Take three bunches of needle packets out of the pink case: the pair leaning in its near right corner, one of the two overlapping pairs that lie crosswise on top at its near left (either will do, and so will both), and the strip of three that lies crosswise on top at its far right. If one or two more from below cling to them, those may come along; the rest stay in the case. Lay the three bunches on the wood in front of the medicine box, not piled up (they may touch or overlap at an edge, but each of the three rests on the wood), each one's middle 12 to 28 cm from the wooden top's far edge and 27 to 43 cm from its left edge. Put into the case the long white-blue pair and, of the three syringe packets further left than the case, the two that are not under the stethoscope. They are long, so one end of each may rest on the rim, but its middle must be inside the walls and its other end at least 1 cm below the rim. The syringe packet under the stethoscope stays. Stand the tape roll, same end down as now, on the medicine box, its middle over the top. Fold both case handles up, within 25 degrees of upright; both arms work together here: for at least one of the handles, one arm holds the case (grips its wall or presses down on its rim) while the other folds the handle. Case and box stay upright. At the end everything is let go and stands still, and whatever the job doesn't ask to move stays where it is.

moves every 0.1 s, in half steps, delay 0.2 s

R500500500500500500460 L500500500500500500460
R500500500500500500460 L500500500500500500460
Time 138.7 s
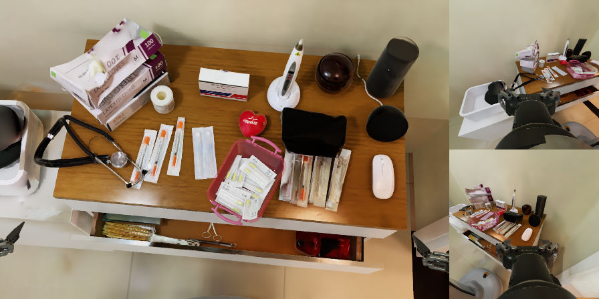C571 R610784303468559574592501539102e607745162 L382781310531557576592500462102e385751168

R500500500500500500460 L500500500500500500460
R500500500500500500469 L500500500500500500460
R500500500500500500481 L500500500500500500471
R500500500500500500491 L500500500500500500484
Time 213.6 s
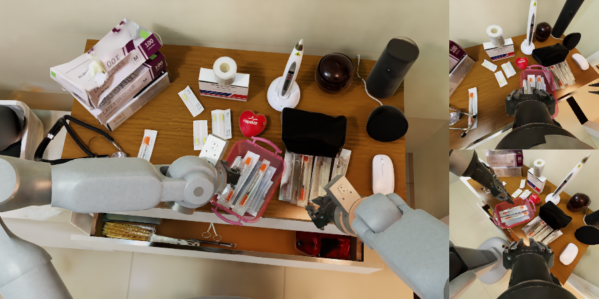C571 R547796316474591531576499565019e582650247 L505806342528589537587492452025e398706303

L491502513498500498500
L493502511
L491502511500500498500
L493504509
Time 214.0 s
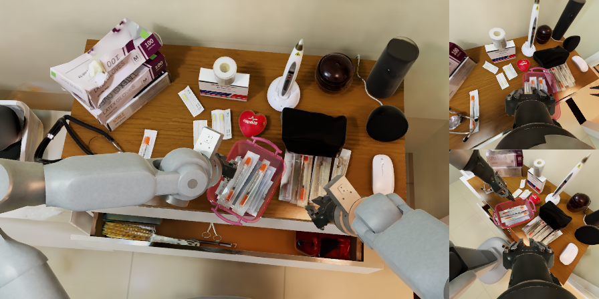C571 R547796316474591531576499565019e582650247 L504805345531588536587490452025e396706302

L493506507
L493504507498500498500
L494504504
L494506503
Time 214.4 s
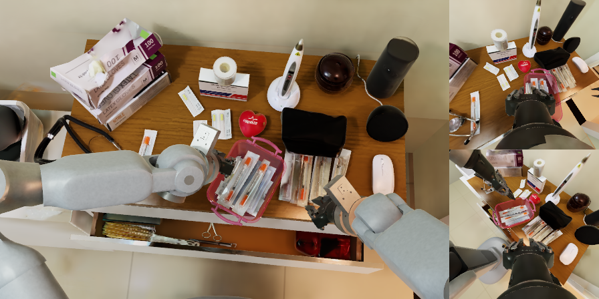C571 R547796316474591531576499565019e582650247 L503804346532588536586489451025e395707301

L498506500
L498504500
L498504500
L498504498
L498504498
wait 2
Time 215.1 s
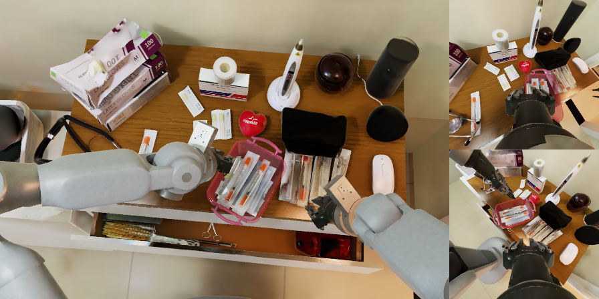C571 R547796316474591531576499565019e582650247 L502805347532588536587488451025e394707301

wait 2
L500514500
L498526502500502502500
L498528502
L500520502
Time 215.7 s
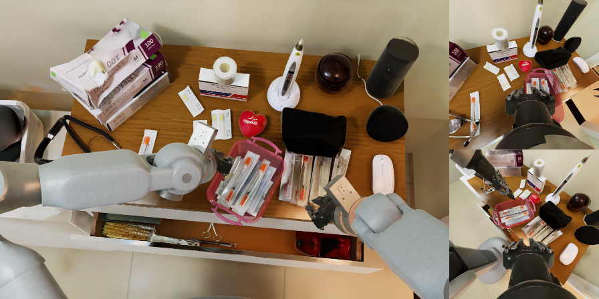C571 R547796316474591531576499565019e582650247 L502807347532588536586488451025e394708301

L500510502
L500508502
L500508502
L500512500
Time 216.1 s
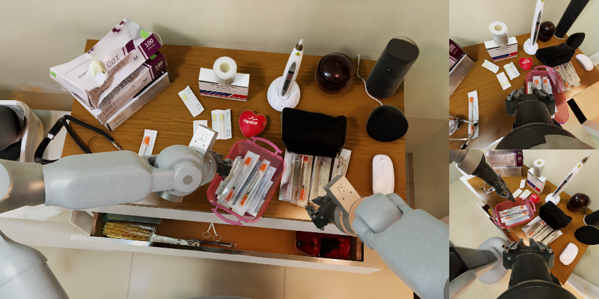C571 R547796316474591531576499565019e582650247 L502810347532588535586489451025e395710302

L502510502e506492501
L502510502e508490501
L500506504
L500504504
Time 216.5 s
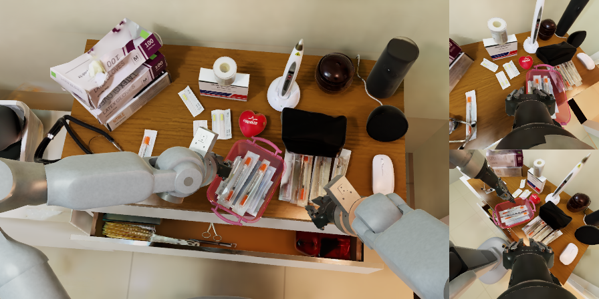C571 R547796316474591531576499565019e582650247 L502813347532588535586488451025e395710303

hold
hold
L500500502500500500475
L500500502500500500475
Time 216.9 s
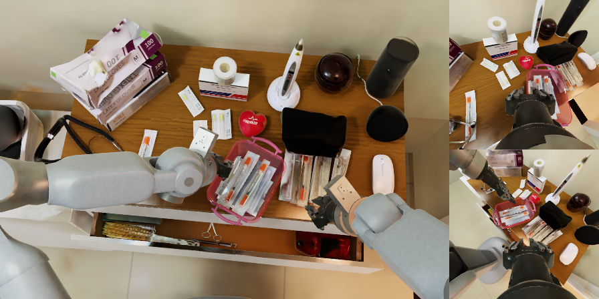C571 R547796316474591531576499565019e582650247 L502814347532588535586489451025e396710303

L500500502500500500485
L500500500500500500494
L500500500500500500494
L500500500500500500494
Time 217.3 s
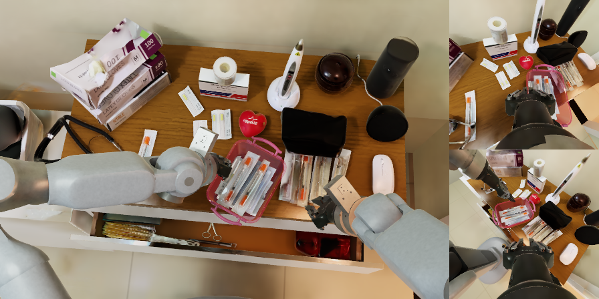C571 R547796316474591531576499565019e582650247 L502814347532588535586488451006e396710303

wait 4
R482504502500494500500e497502512
R436514507504482500500e483506542
R378524506508470501500e468512575
R332532486506462505500e458520596
R312532462503460510500e454528600
R329526446501464512500e459530588
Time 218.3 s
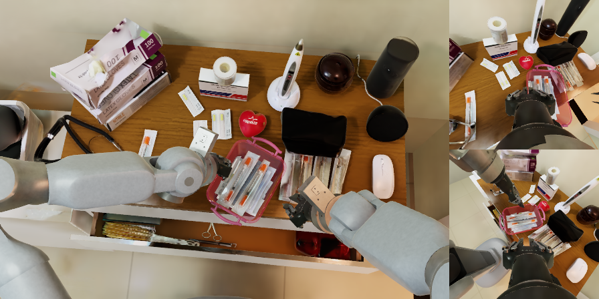C571 R530799317468590532566497575019e578652257 L502814347532588535586488451006e396710303

R386516456501476510500e473524557
R452508476498490504500e488510525
R489502493
hold
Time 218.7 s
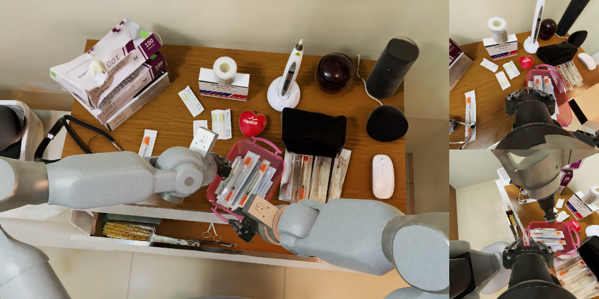C571 R502803310457586525550500587019e571657271 L502814347532588535586488451006e396710303

hold
hold
R484526503
R471550511
R480538504e523550558
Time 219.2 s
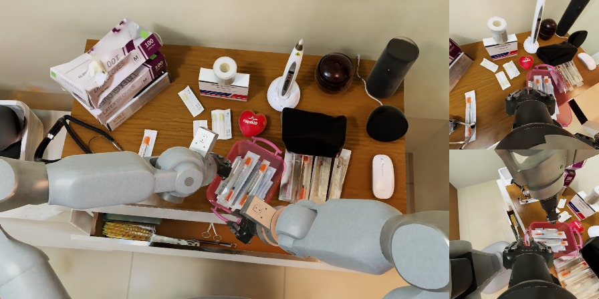C571 R500804309456587525550500587019e571658273 L502814347532588535586488451006e396710303

R494528501e552550544
R494528501
R498522498500500502495
R500508500500500500495e513514509
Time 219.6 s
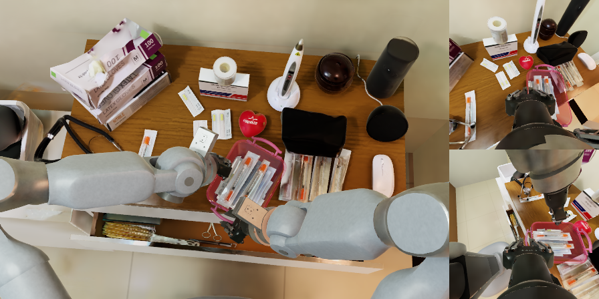C571 R497811310457587525549500587019e573666283 L502814347532588535586488451006e396710303

R502502502500500500495e514508503
R498498502500500502495
R500498502500500500495
R500500500500500500495
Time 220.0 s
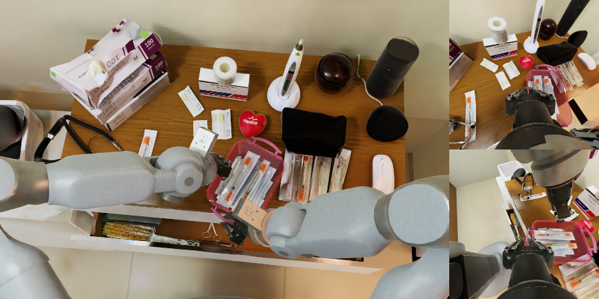C571 R497813310456587525549500587014e575669286 L502814347532588535586488451006e396710303

R500500500500500500495
R500500500500500500495
R500500498500500500495
R500500498500500500495
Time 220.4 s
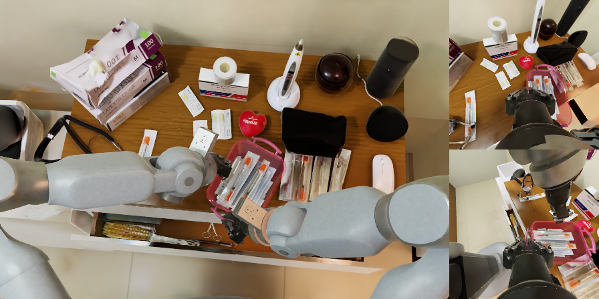C571 R497813311456586525549500587008e575669286 L502814347532588535586488451006e396710303

R500500498500500500495
R500490500500500500508
R500478500
R501472506e542502480
R503474510e551508484
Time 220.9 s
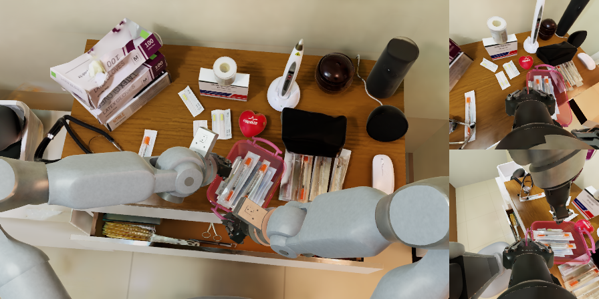C571 R498812311457587525549500587008e576669285 L502814347532588535586488451006e396710303

R503478516
R508480521
R508484523
R510490521
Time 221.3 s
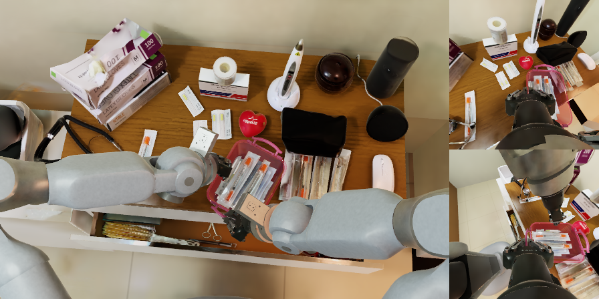C571 R498808311456587524549501587008e582669281 L502814347532588535586488451006e396710303

R510494519e520508496
R510496519e522510498
R506496518
R505496512500500500508
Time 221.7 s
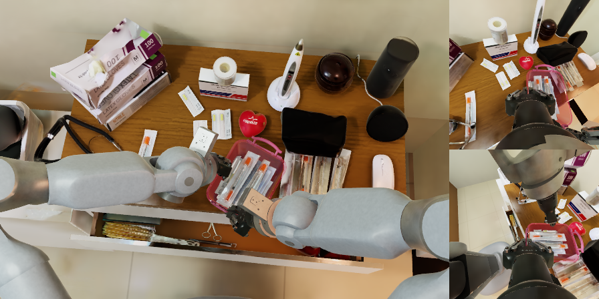C571 R500806314456587524549500587006e585668280 L502814347532588535586489451006e396710303

R503498508
R503500506
R503500506
R503500506
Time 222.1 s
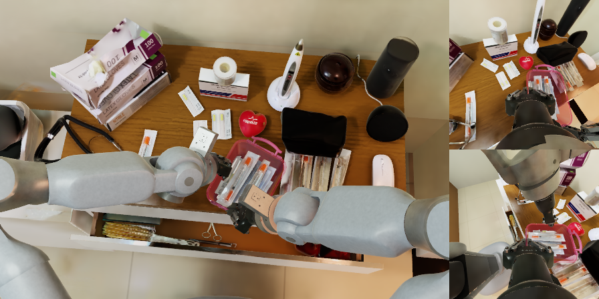C571 R500806315456587524548501587006e586669280 L502814347532588535586489451006e396710303

R503498506
R503500506
R503500506
R502500504
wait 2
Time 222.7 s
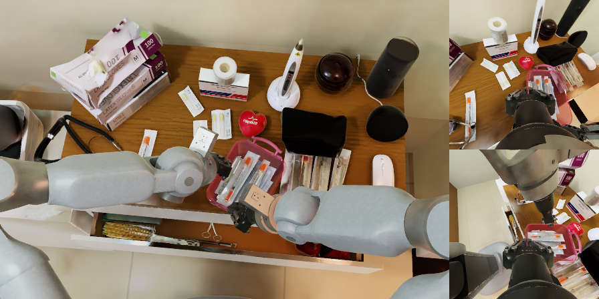C571 R500806315456587524549500587005e586669280 L502814347532588535586489451006e396710303

hold
R500500500500500500524
R500500500500500500524
R500500500500500500517
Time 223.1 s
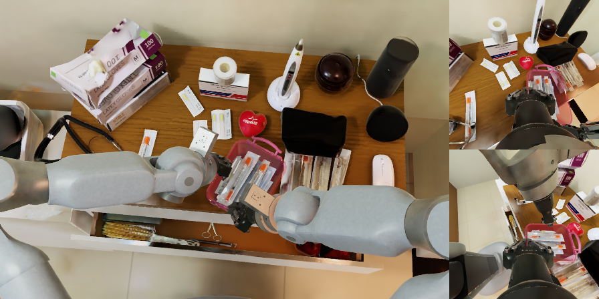C571 R500806315456587524549500587009e586669280 L502814347532588535586489451006e396710303

hold
hold
hold
hold
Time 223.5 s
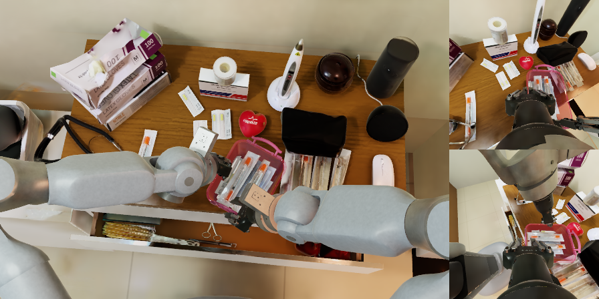C571 R500806316456587524549500587029e587669279 L502814347532588535586489451006e396710303

R507462513498500502500
R517426529494500503500
R525444558495502506510
R530482570493502507510
R538504569489504507507
R524502548492502505500
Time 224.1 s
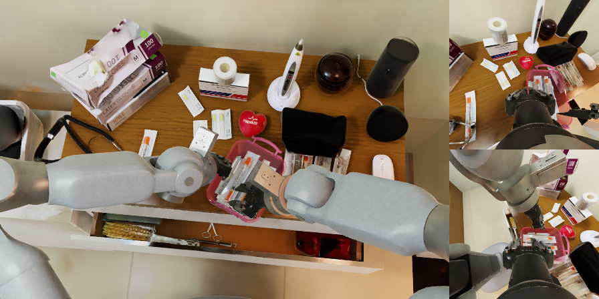C571 R504797322454586520548506588035e592667272 L502814347532588535586489451006e396710303

R526504548492502505500
R529504554489500507500
R538506571488504505500
R524504550494502503500
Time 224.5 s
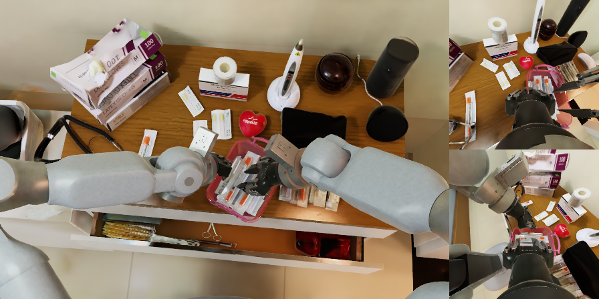C571 R510797332450586513547514587039e594671276 L502814347532588535586489451006e396710303

R524504548494502504500
R529504552489500507500
R538506569488502505500
R524504550494502503500
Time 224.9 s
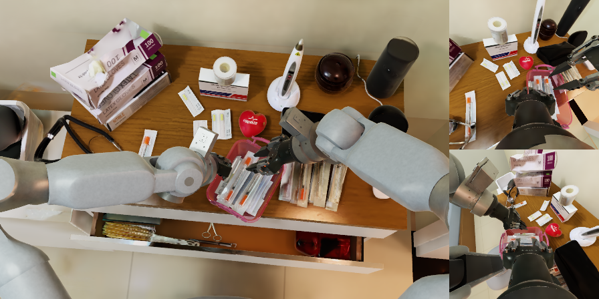C571 R515798342447584508547522585039e595676281 L502814347532588535586489451006e396710303

R520522542494500503500
R521538538490500505500
R519536536494502503500
R507536513
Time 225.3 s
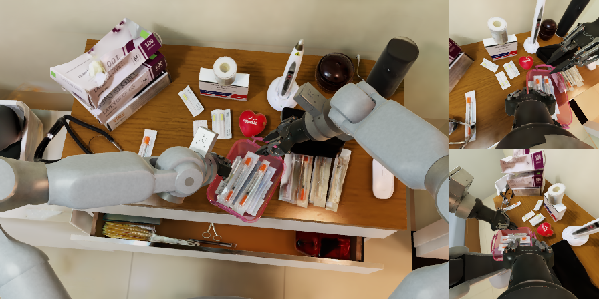C571 R521800352444583503547529584039e594682287 L502814347532588535586489451006e396710303

R494538497
R493532491
R489504483
R486480477
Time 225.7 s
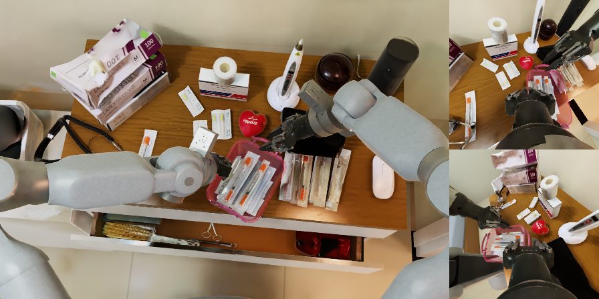C571 R523807356444583502548530583039e593687291 L502814347532588535586489451006e396710303

R486480479
R489488483
R491494485
R491494489
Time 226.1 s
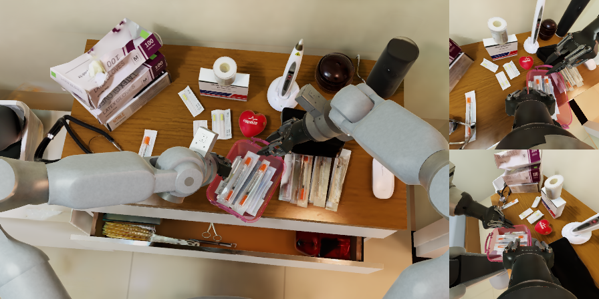C571 R521806352444583502547530583039e594685290 L502814347532588535586489451006e396710303

R491494489
R491494489
R491494491
R493496493
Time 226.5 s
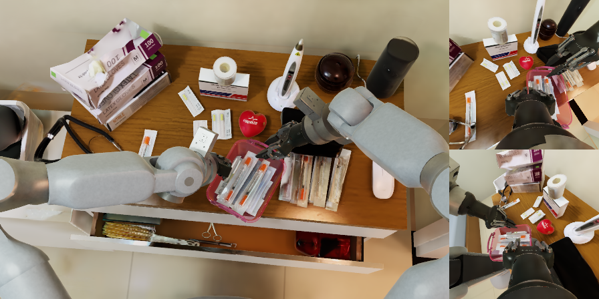C571 R520805350444583502547530583039e594684289 L502814347532588535586489451006e396710303

R496496496
R496496498
R496496498
R496498498
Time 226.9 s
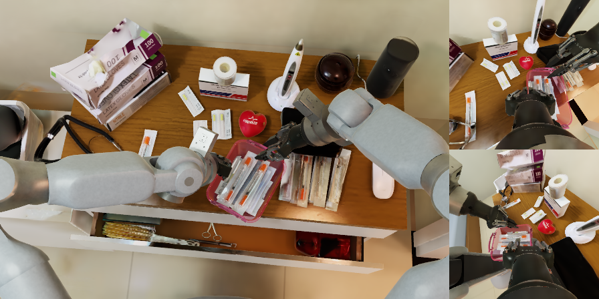C571 R520805350444583502547530583039e594684288 L502814347532588535586489451006e396710303

R496498498
hold
hold
hold
hold
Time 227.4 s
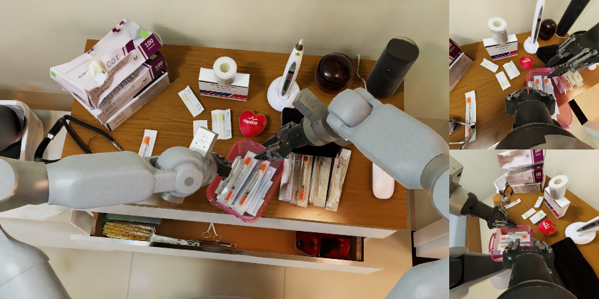C571 R519804350444583502547530583039e594684288 L502814347532588535586489451006e396710303

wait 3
R502500504 L500500500500500500520
R505500508 L500500500500500500520
R515490511 L500498502500500500516
R523480508 L500498502500500500505
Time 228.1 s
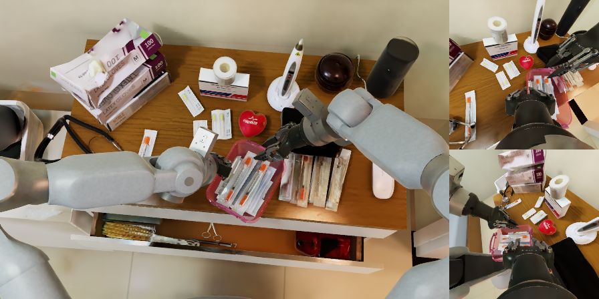C571 R519804350443582501547531583039e594683288 L502814347532588535586488451015e396709303

R527452508 L498452504
R529432506 L494406504
R519412508 L486380519
R511404507 L472390520
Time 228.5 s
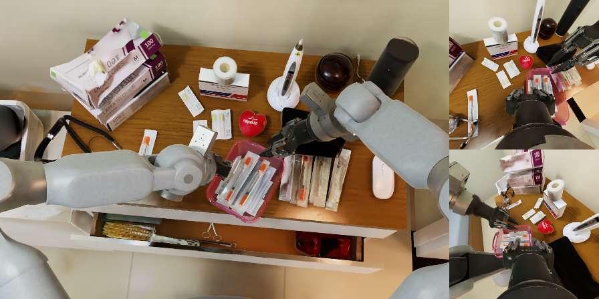C571 R523797350443582501547531583039e595681285 L501809347531589534586488451025e395707301

R505440508 L479436518
R503482508e487484493 L495476512e497482488
R502504502e488494503 Le502488496
R504504500
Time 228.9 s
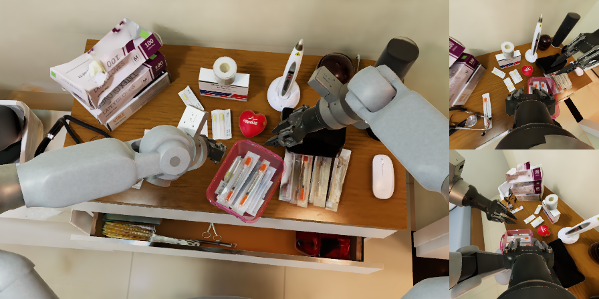C571 R524783351443582502547531583039e596674278 L497791350532588535586488451025e390700295

R504502502
R504502502
hold
hold
hold
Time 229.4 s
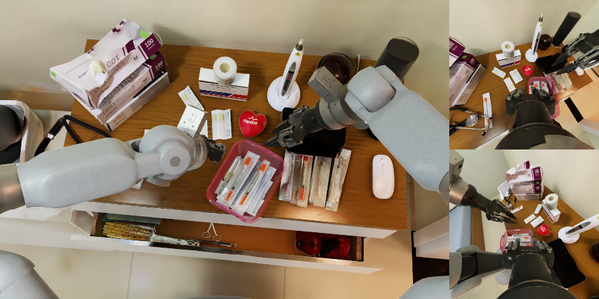C571 R524783351443582502547531583039e594674279 L497791350532588535586488451025e390699295

hold
hold
hold
hold
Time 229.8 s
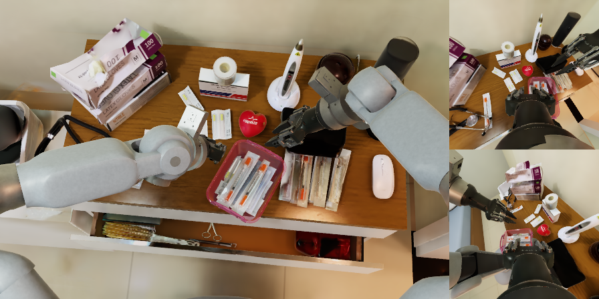C571 R524783351443582502547531583039e594674279 L497791350532588535586488451025e391698295

hold
hold
hold
hold
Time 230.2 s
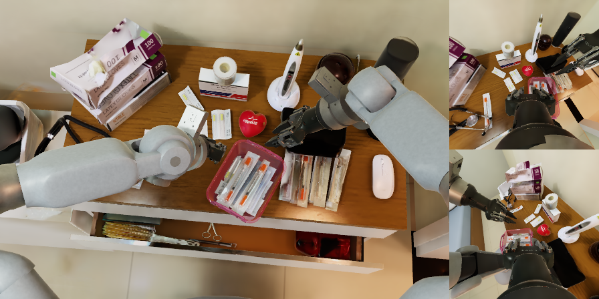C571 R524783351443582502547531583039e594674279 L497791350532588535586489451025e391698295

hold
hold
hold
hold
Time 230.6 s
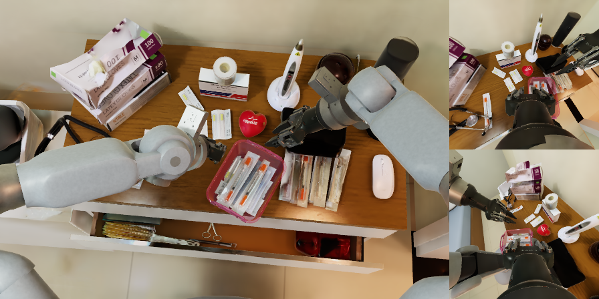C571 R524783351443582502547531583039e594674279 L497791350532588535586488451025e391698295

done
